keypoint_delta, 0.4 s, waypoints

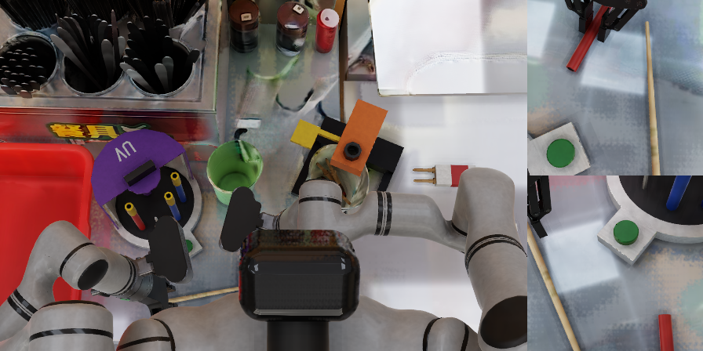R -2 1206 280, -24 97 6, 27 0 96, 15. L -160 1185 191, 23 97 1, 19 -3 -98, 24. Camera 1220, 0 95 33, 100 0 0

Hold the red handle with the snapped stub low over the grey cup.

R500501501501500501501500501 L506509497498503504496500513
